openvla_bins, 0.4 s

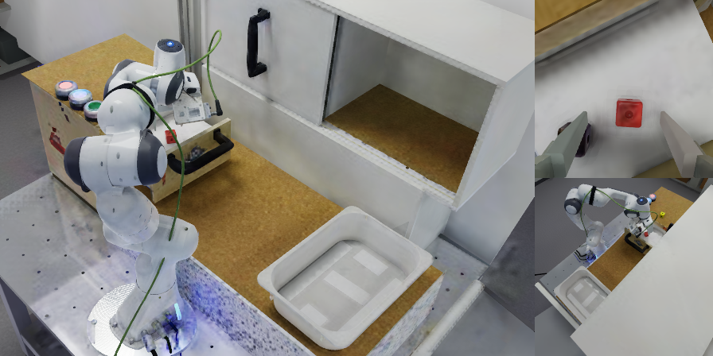R -313 -168 1871, -15 57 81, 93 -19 30, 79. Camera 1294, 5 -76 -65

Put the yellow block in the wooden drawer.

104 53 109 131 80 88 255
